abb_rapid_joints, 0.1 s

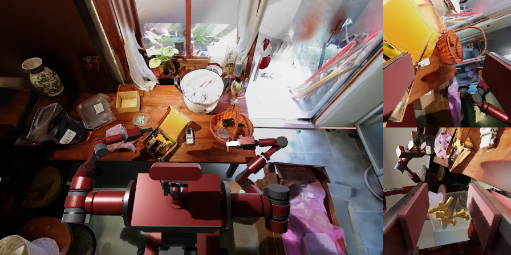R joints 126 -92 -45 -94 64 140 6, 385 -272 236, 7 94 -33, 22 -34 -92, 35. L joints -95 -66 113 -134 -55 56 -46, 462 209 243, 43 -85 -29, -21 -41 88, 62. Camera -160 -45 1350, 51 0 -86, 1 -100 1
T_ROB_R: MoveAbsJ [126.2,-91.5,-45.2,-94.0,63.8,140.5,6.0], vmax, fine, tool0;
T_ROB_R: g_MoveTo 35.3;
T_ROB_L: MoveAbsJ [-94.8,-66.3,113.1,-133.9,-55.1,56.2,-45.9], vmax, fine, tool0;
T_ROB_L: g_MoveTo 62.4;

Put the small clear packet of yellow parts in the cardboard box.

T_ROB_R: MoveAbsJ [124.0,-91.6,-47.3,-94.2,67.5,136.4,9.1], vmax, fine, tool0;
T_ROB_R: g_MoveTo 25.2;
T_ROB_L: MoveAbsJ [-95.1,-66.9,113.5,-133.0,-56.9,55.5,-45.0], vmax, fine, tool0;
T_ROB_L: g_MoveTo 57.6;
